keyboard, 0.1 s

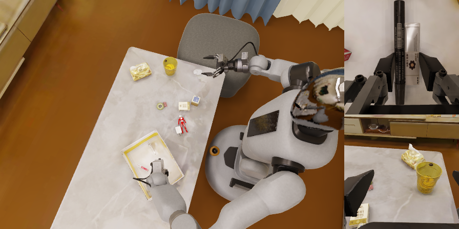R 179 1096 652, -95 28 15, 15 1 99, 98. L -51 1338 99, 3 96 27, 100 -5 5, 33. Camera 1360, 1 95 31, 100 -1 0

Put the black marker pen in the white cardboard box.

L> z11
